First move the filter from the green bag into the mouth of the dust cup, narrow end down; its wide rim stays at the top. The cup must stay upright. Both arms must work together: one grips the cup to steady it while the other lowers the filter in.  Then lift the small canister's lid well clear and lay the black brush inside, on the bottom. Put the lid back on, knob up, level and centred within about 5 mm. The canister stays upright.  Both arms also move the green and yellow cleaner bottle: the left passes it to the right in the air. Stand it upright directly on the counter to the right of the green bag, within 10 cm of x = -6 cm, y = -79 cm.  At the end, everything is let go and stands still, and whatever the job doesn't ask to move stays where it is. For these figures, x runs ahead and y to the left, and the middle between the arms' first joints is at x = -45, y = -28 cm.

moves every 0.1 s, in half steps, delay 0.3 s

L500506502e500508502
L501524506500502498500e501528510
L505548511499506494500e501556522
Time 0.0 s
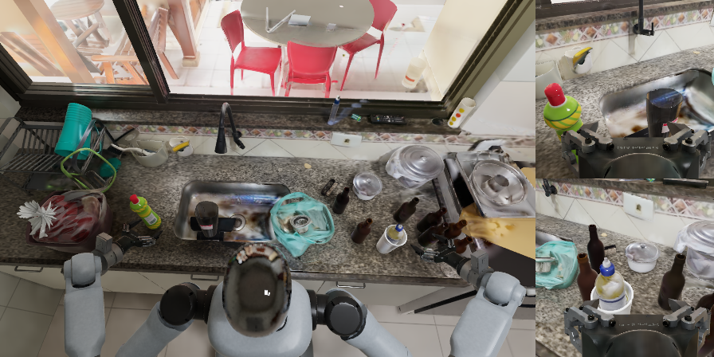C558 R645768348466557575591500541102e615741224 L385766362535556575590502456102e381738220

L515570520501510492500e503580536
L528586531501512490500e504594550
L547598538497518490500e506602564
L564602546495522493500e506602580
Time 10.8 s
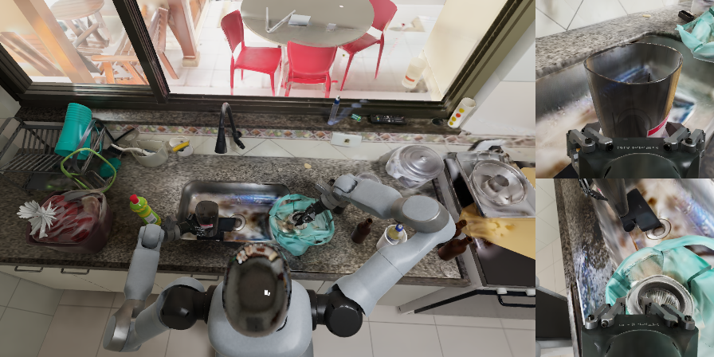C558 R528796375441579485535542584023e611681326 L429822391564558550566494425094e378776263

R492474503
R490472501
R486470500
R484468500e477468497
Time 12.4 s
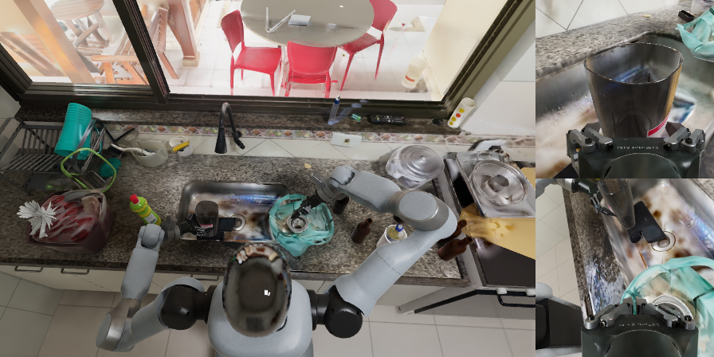C558 R522783376441579485535542584006e605670324 L429822391564559550566494425094e374772263

R508506503504504499540
R517510506508510499540
R531520508516516500532
R541526509520520499513
R547530504520522499500e545510442
R545530506522522499500e543514442
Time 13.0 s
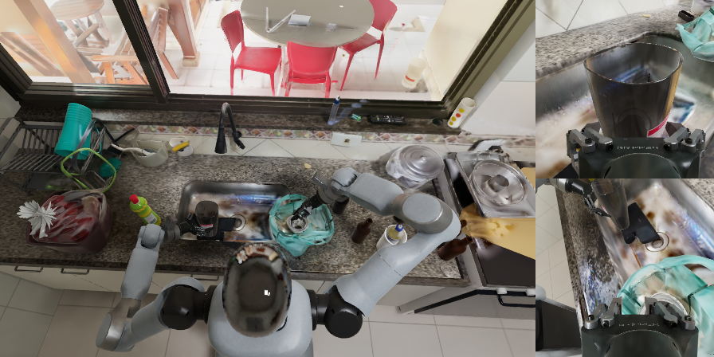C558 R525784377441580492539537584038e608671321 L429822391564559550566494425094e374772263

R545530504522522499500
R539528503520520499500
R524518499512514500500
R518514500510510501500
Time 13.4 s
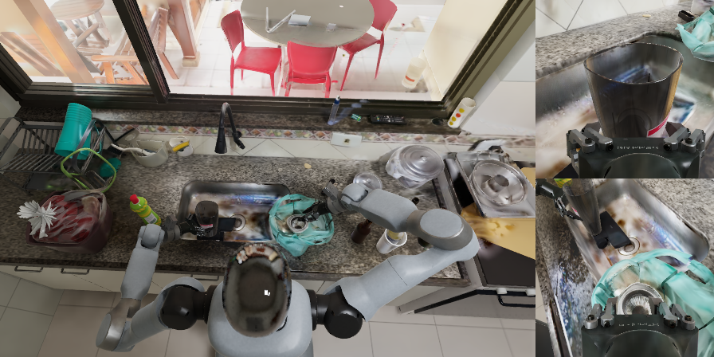C558 R534790380443581515553522582046e616673311 L429822391564559550566494425094e374772263

R521514505512510500500
R520516501508510501500
R516512502506510499500
R515508504506508499500
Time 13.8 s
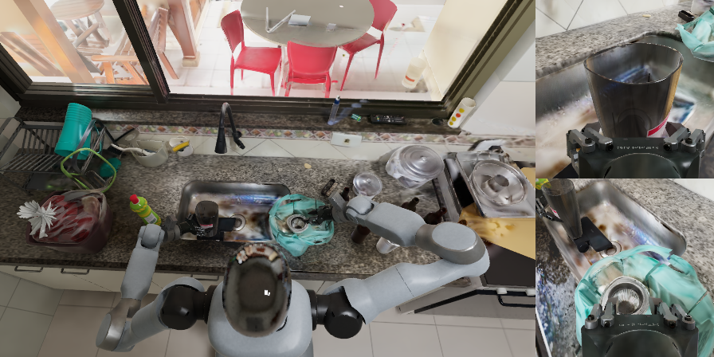C558 R540794382445578529561514578046e622678303 L429822391564559550566494425094e374772263

R506504499
R508506501504504499500
R508506503506504499500
R510508501506504501500
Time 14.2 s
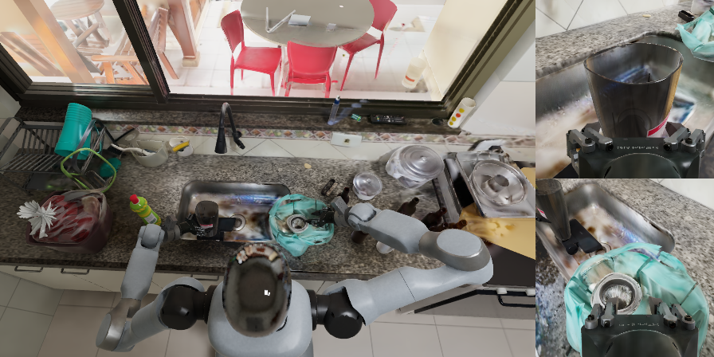C558 R543796382447577535565510575046e625680300 L429822391564559550566494425094e374772263

R510506501504506501500
R508506501
hold
hold
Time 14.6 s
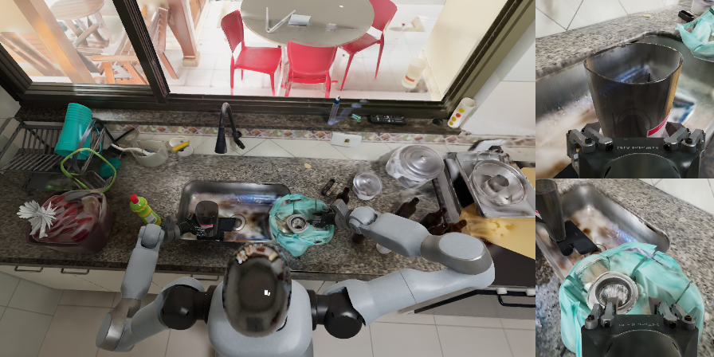C558 R545797383448576540567507574046e626682298 L429822391564559550566494425094e374772263

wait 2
R497510504
R491518507499500504500
R484532514497500506500
R482538518495502507500
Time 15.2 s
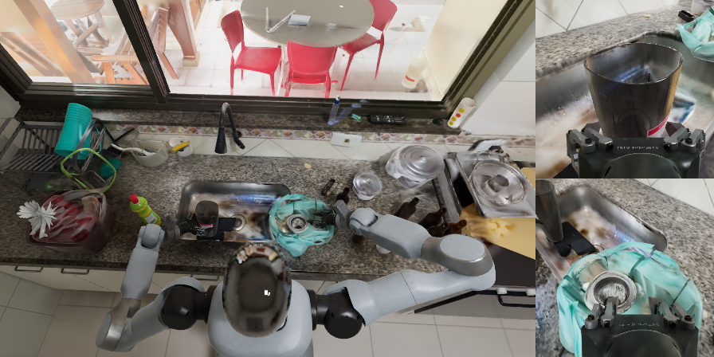C558 R545798383449576541568507573046e626683298 L429822391564559550566494425094e374772263

R487530512
R489522511
R488520514
R487520512
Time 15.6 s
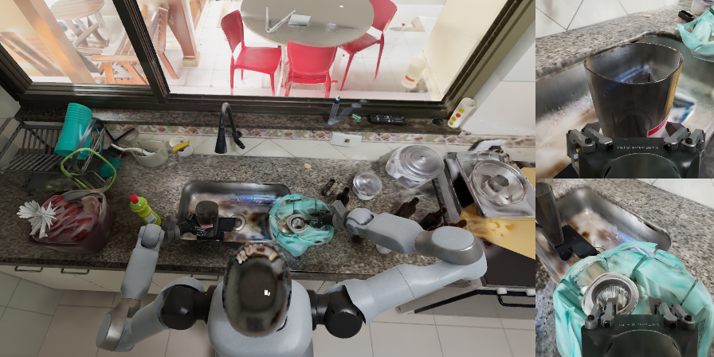C558 R542803385446574539568512572046e625685305 L429822391564559550566494425094e374772263

R489518509
R491514507
R495508507
R497506506
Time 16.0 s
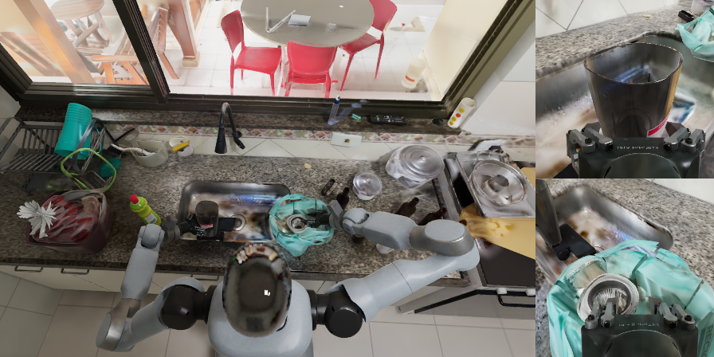C558 R539807387446574539568512572046e623687310 L429822391564559550566494425094e374772263

R495506507
R495508507
R493510507
R497508506
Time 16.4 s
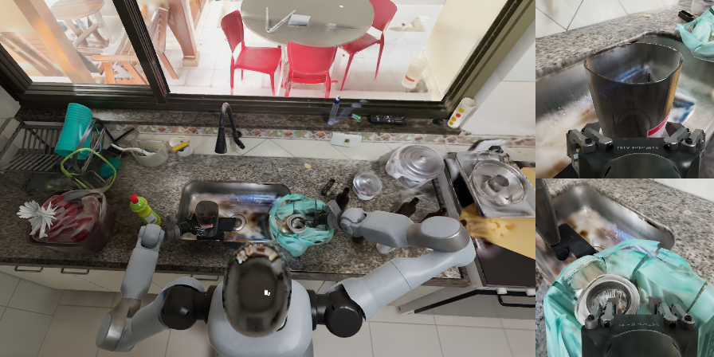C558 R538809388446574539568512572046e622688313 L429822391564559550566494425094e374772263

R498504502
hold
hold
hold
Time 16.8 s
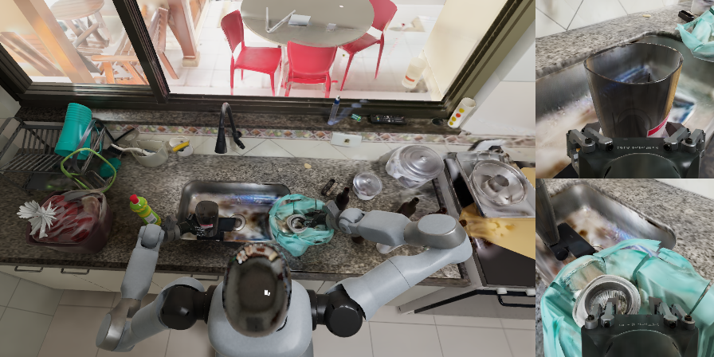C558 R537810388446574539568512572046e622688315 L429822391564559550566494425094e374772263

R499500504500500502460
R499502504500500502460
R500504502500500500464
R500504502500500500482
R500504500500500500483
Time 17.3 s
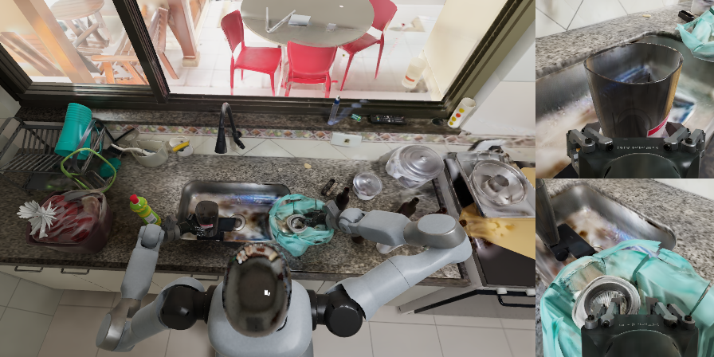C558 R537810389445574539568512572028e622689316 L429822391564559550566494425094e374772263

R502504500500500500483
hold
hold
hold
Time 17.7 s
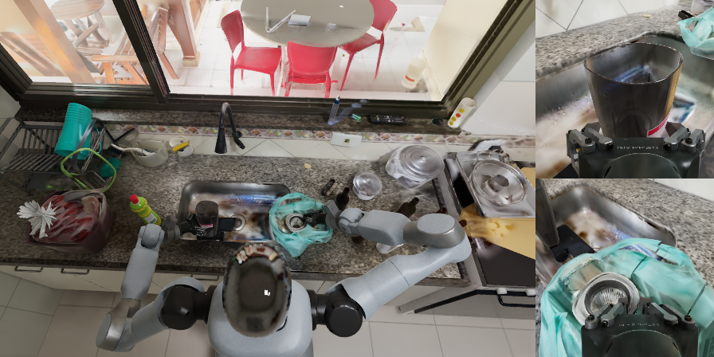C558 R536810389445573539568512572018e622689316 L429822391564559550566494425094e374772263

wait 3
R502494500
R502484500
R500464500
R492444503
R486424504
R482416502
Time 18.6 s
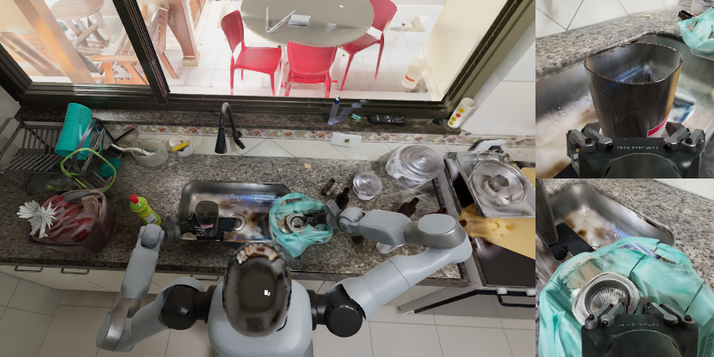C558 R538810389446575539568512572018e622688315 L429822391564559550566494425094e374772263

R464408503
R452406502
R438406502
R430408503
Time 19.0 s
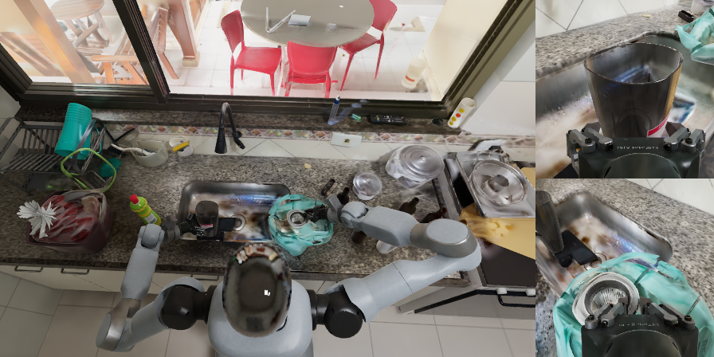C558 R536797389446575539569513571018e622682309 L429822391564559550566494425094e374772263

R439428500
R456446500
R478472499
R488484500
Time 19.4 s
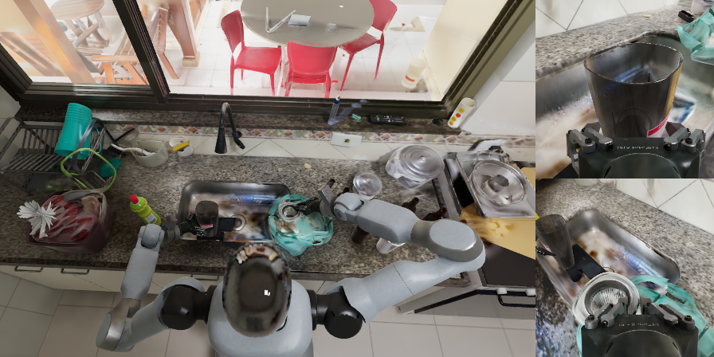C558 R526781390446574539569513571018e620676306 L429822391564559550566494425094e374772263

R492492497
R492492497
R494492497
R496494499
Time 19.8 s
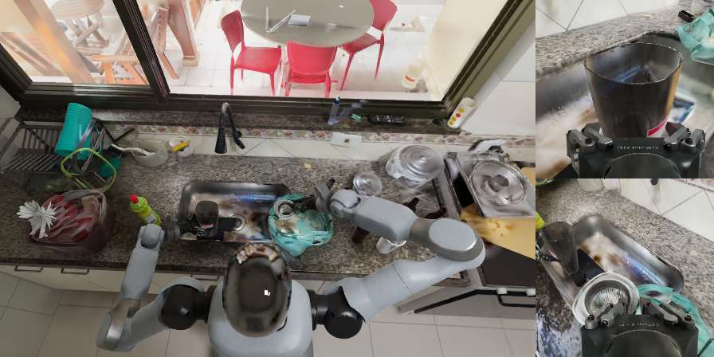C558 R523777390446574539569512572018e618673306 L429822391564559550566494425094e374772263

R496496501
hold
hold
hold
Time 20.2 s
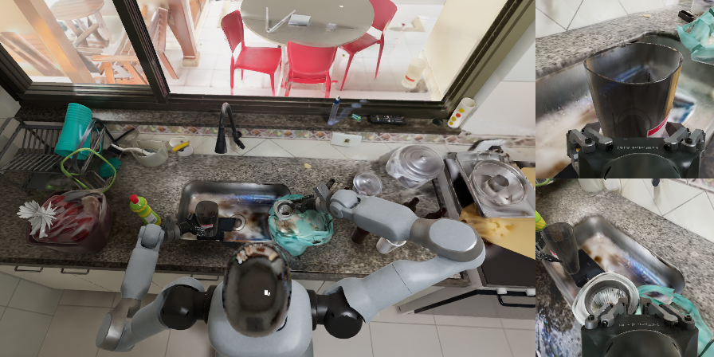C558 R522776390445574539568512572018e618673306 L429822391564559550566494425094e374772263

hold
R497500508500498498490e491496511
R484504532501494492490e475492541
R462508567504488485490e452494581
R421510591508482485490e428504616
R367510595509476489490e407522639
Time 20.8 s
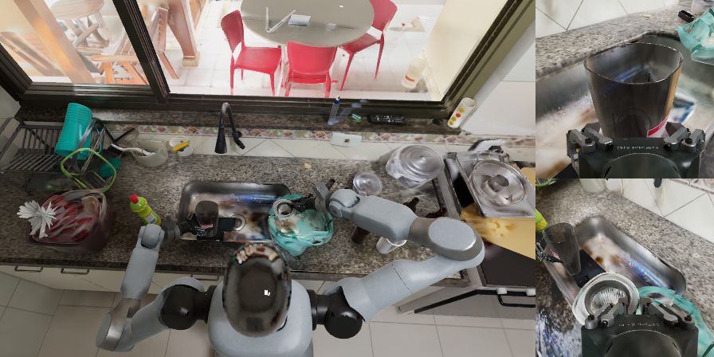C558 R521776391445574539567511573018e616673309 L429822391564558550566494425094e374772263

R311512582505472495490e386546651
R261508558503470506490e372574649
R233504526498472514490e367596632
R235496495493478521490e370606607
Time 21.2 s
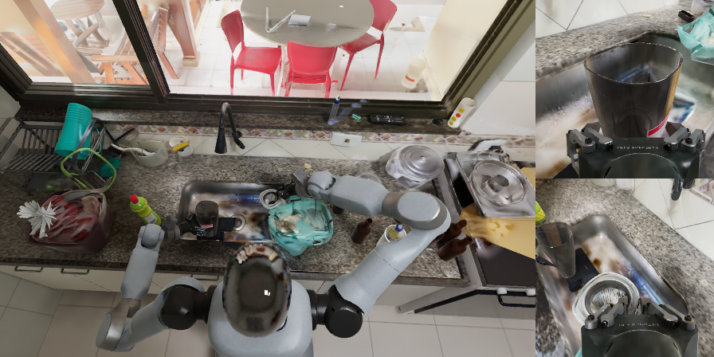C558 R501778406447578534557503582018e601675331 L429822391564559550566494425094e374772263

R265488475489484526490e385604579
R319484472489488524490e410586550
R391490484492494513490e443556527
R457496497497500504490e477524511
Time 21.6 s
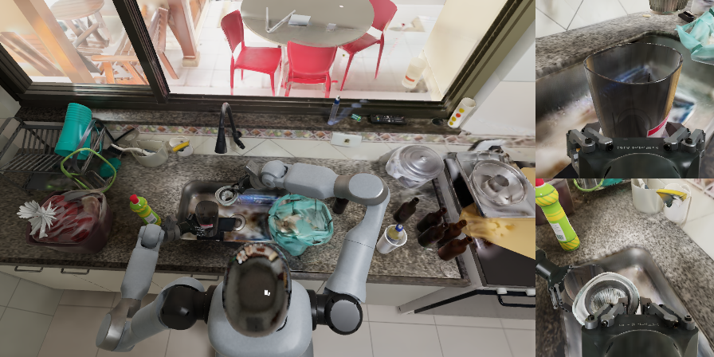C558 R450778409434572521540510591018e577691355 L429822391564559550566494425094e374772263

R493498505
R503500506
R502500504
R502502504
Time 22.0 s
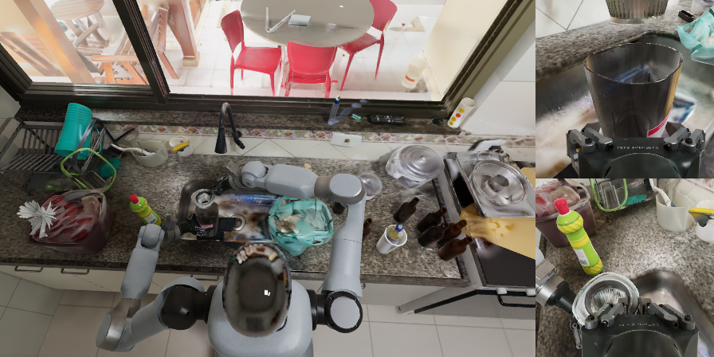C558 R430776405427567515535517592018e566702360 L429822391564559550566494425094e374772263

R502502504
R502500504
hold
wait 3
R500510498
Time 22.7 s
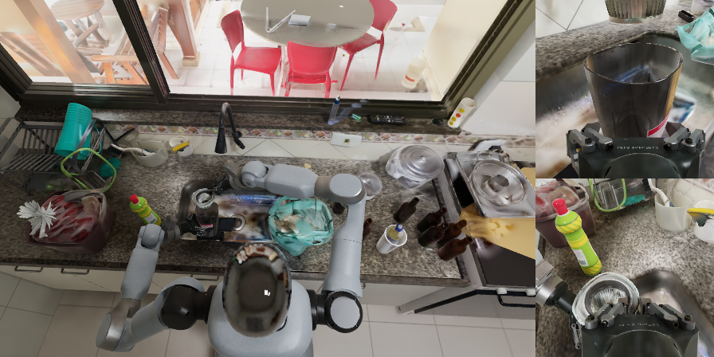C558 R430776406427567516536517592018e566702361 L429822391564559550566494425094e374772263

R500518498
R497536494498498498490
R497548490498498496490
R495554489e480510504
R495550489e484510504
R499536492
R497528494
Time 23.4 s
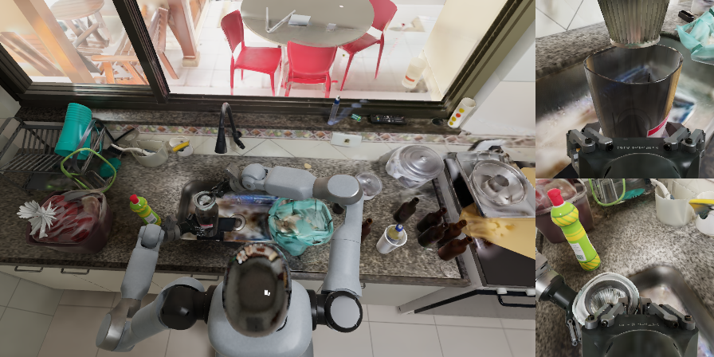C558 R430783405428568515535518592018e565704361 L429822391564559550566494425094e374772263

R497526494
R497526492
R497522494
R495518495
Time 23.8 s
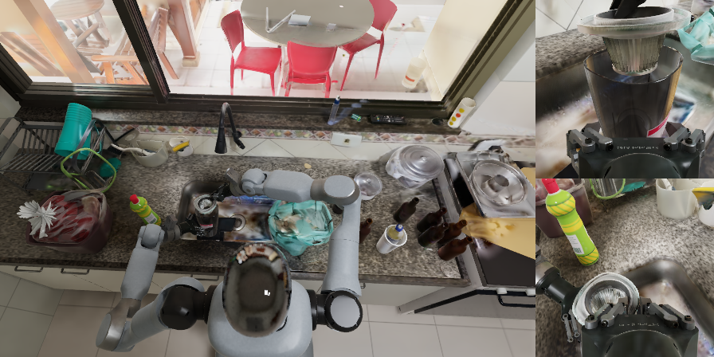C558 R430789404428568515536518592018e563706362 L429822391564558550566494425094e374772263

R498512496
R497512494
R498512496
R497516494
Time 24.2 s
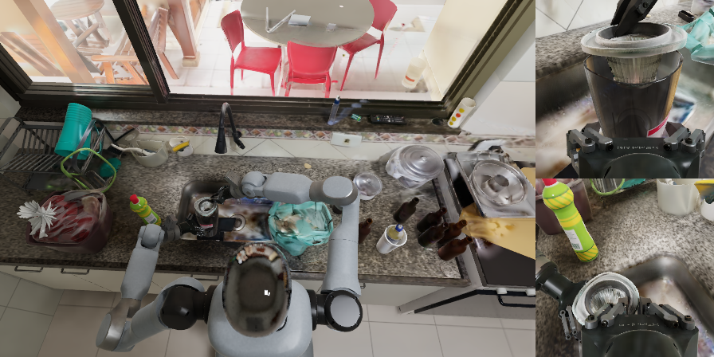C558 R430793403428568515536518592018e562708362 L429822391564558550566494425094e374772263

R498514496
R498508496
R498504496
R498502496
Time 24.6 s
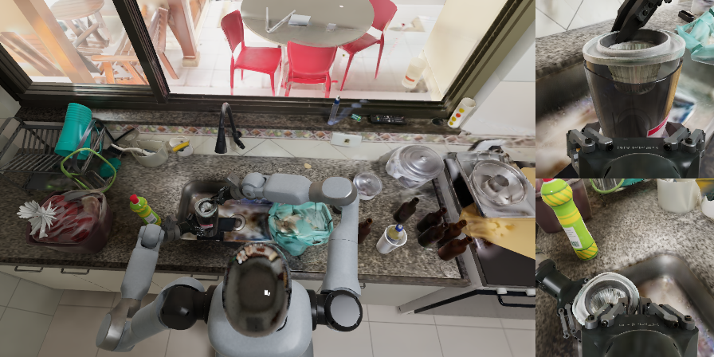C558 R430795403428568515536518592018e562709362 L429822391564558550566494425094e374772263

R498502496
R498502496
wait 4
R500500500500500498517
R500498498500500498517
R500496500500500500515 L500498500500500500514
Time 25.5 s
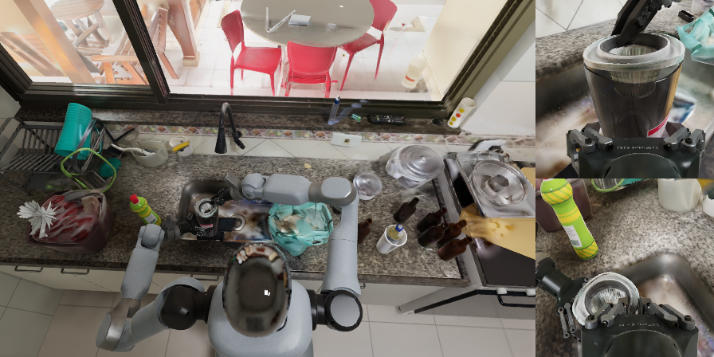C558 R430795403428568515535518592018e562710362 L429822391564558550566494425094e374772263

R500496502500500500505 L500498500500500500509
R508488499 L493490495500500500508
R518480498 L487482490e483476490
R522474497 L482476488e480472488
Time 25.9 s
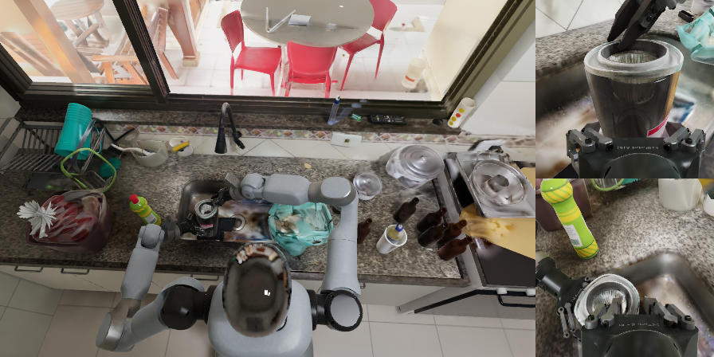C558 R429795403429569514535517592033e562709362 L429822391564558550566494425096e374772263

R516482498 L485482492
R512480498 L487482492
R514476496 L486478488
R514470496 L484476488
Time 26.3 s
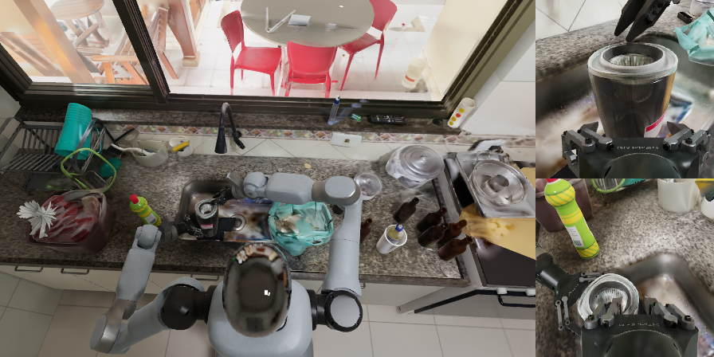C558 R432792402429569514535517592033e565707362 L426820389563559550566493425101e372768261

R514470496 L484476488
R514470496 L482476488e486474488
R514470498 L482476488e484472488
R514472496 L482478488
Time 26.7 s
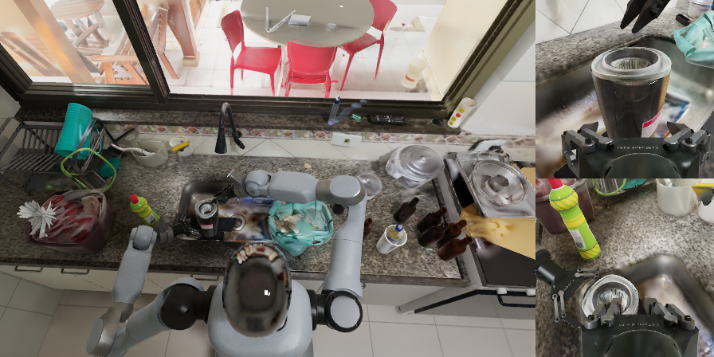C558 R435788402429569514535517592033e568704361 L423816387563559550566494425101e371766259

R510480497 L489484491
R508480497 L489482491
R510474497 L487478490
R512468498e507468491 L484476488e492478487
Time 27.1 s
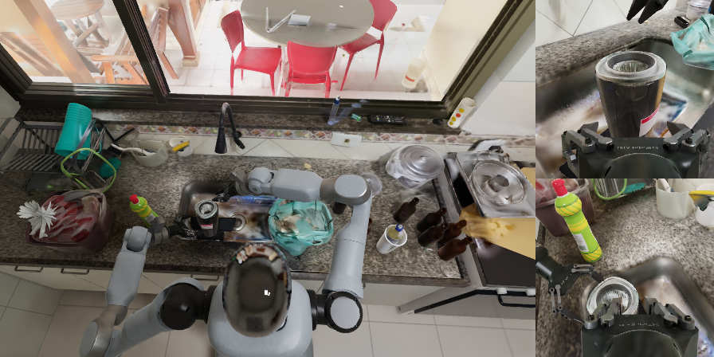C558 R437782401429569515535517592033e570701359 L420812384563559550566494425101e369762256

R510474499e503468492 L487482490e491478489
R506488501 L492490497
L498496500
hold
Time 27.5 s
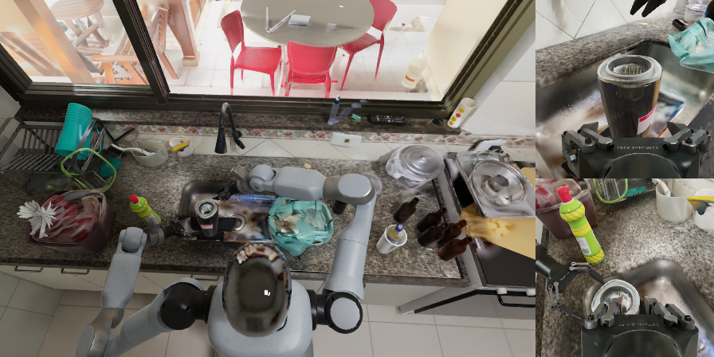C558 R439777401429569514535518592033e572697358 L417809382564559550566493425101e368760254

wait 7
R525504523502506498500e509494495
R597512582503526490500e538480481
R699514656506552481500e574462460
R806508701507574477500e605448436
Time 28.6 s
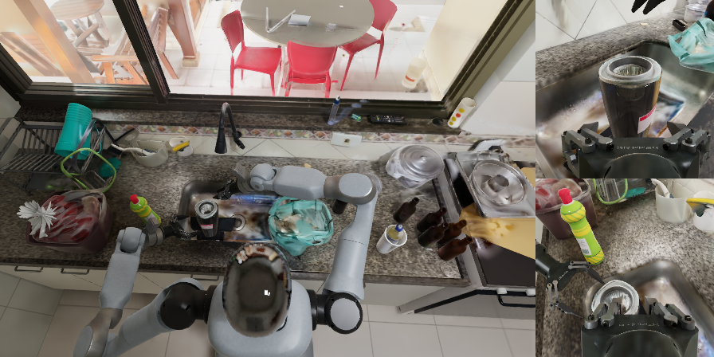C558 R440777401429569515536517592033e574695357 L417808381563559550566494425101e368758253

R714500630506550485500e571464455
R767492617504560485500e579466440
R876490606500584484500e605460408
R805490582502564486500e583474425
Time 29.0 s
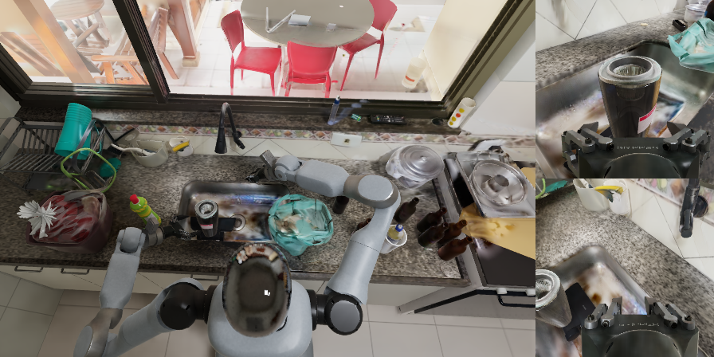C558 R480779430447575539567509573033e587688349 L417808381563559550566494425101e368758253

R798490529499562490500e577482420
R861500483493580493500e589488394
R786502484495562495500e572496414
R731514447494552499500e557504422
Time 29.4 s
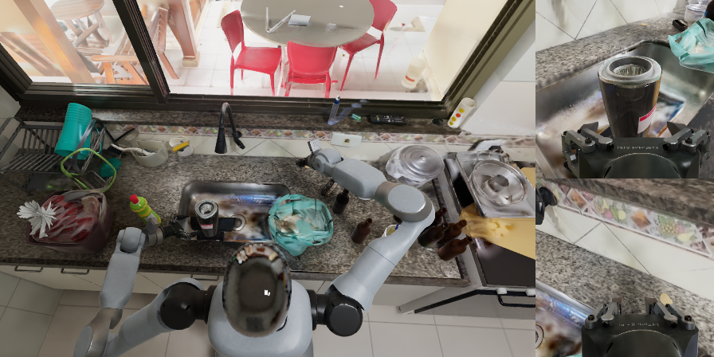C558 R539777447477579557593501536033e604682334 L417808381563559550566494425101e368758253

R737524414490560503500e557510412
R745538396488562503500e561520408
R634530429492534503500e533514445
R549510472496512502500e511506478
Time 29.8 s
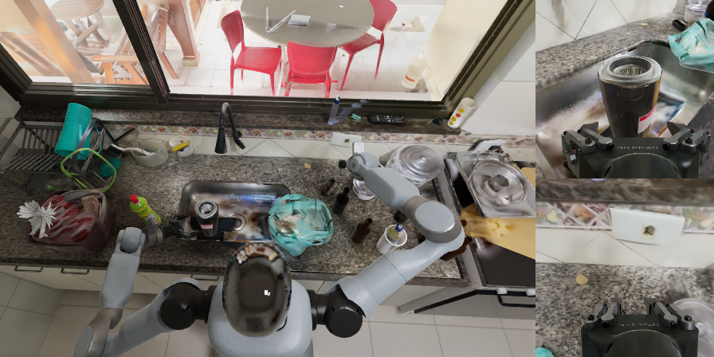C558 R596779440506582557600499491033e616681319 L417808381563559550566494425101e368758253

R509500495
R502496504
R502496504
R502498502
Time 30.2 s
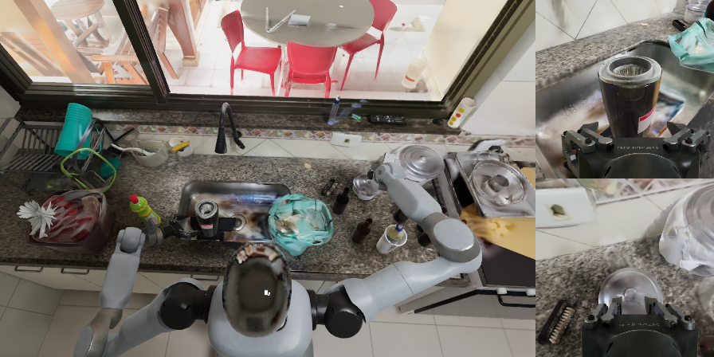C558 R621784427516585550595500470033e624684307 L417808381563559550566494425101e368758253

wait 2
R501508504502500500513
R501516506500500500513
R501536508500500500509
R500546512
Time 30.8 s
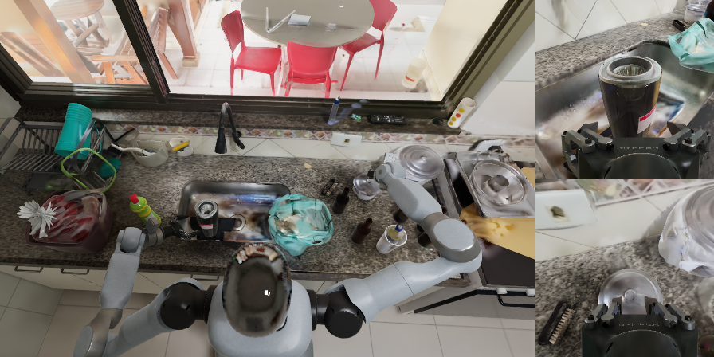C558 R622784428516585550595501469035e624684308 L417808381563559550566494425101e368758253

R502554512e481498539
R502546512e479496539
R507532507
R505528507
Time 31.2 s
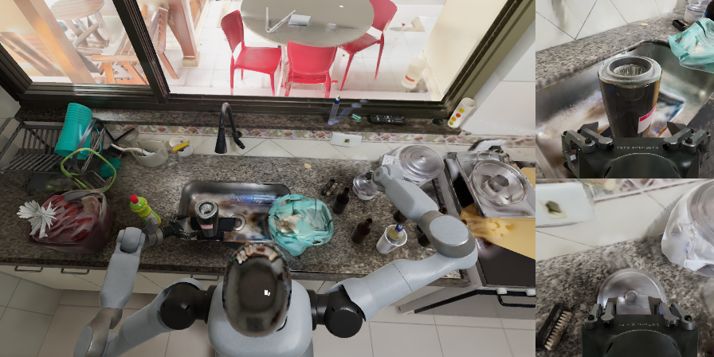C558 R621790430515585551595501469045e623686311 L417808381563559550566494425101e368758253

R503524510
R503522510
R503518508
R503514508
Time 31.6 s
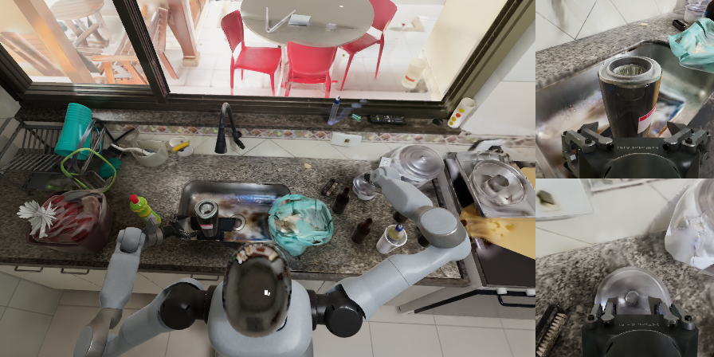C558 R622797432516585551595501469045e620686316 L417808381563559550566494425101e368758253

R501510504e488494514
R501508504e488494514
R502510504
R503510508
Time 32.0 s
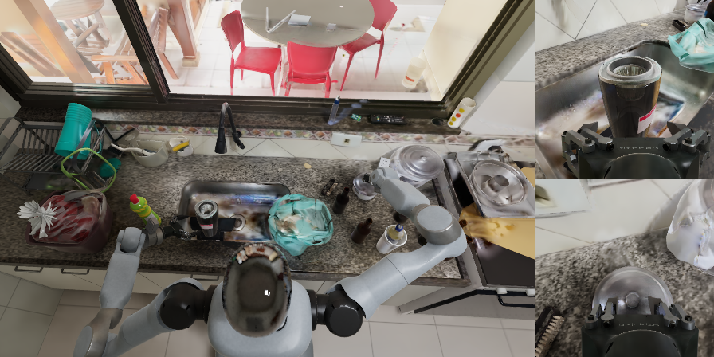C558 R623800434516585551595501469045e619687319 L417808381563559550566494425101e368758253

R501512504
R501506504
hold
hold
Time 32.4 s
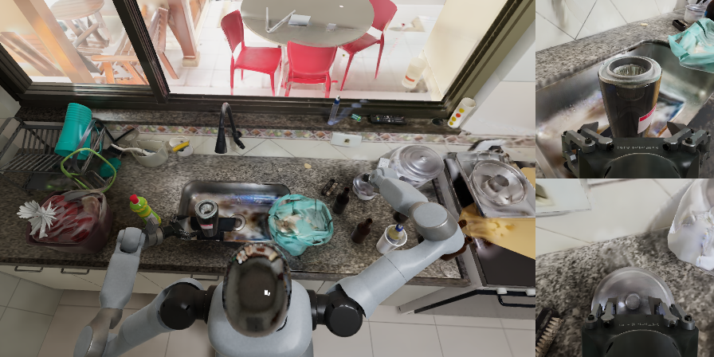C558 R623801435516585551595500469045e617687321 L417808381563559550566494425101e368758253

hold
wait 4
R500500498500500500462
R500502498500500500462
R500502498498500500471
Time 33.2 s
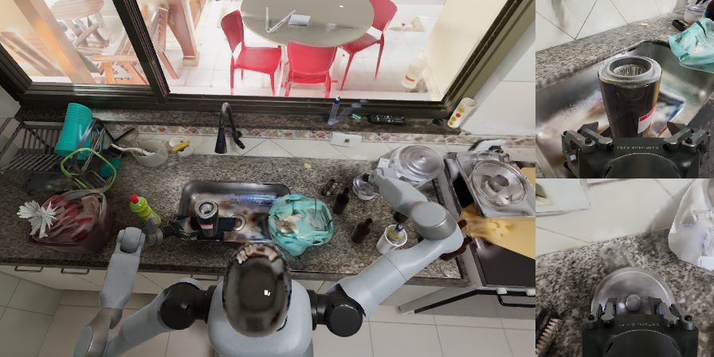C558 R623802435516585551595501469045e617687322 L417808381563559550566494425101e368758253

R499502496498500500487
R498490498500500500487
R496480501500500500487
R485460510
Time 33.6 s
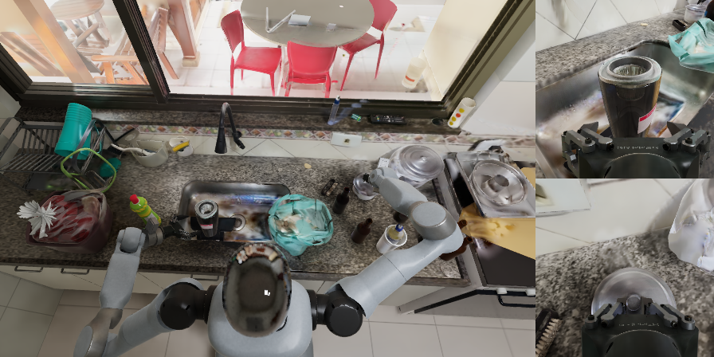C558 R623802435516585551595501469021e617687322 L417808381563559550566494425101e368758253

R474446517500498500490
R449446529502494500490
R440456532502494500490
R450474522e476480519
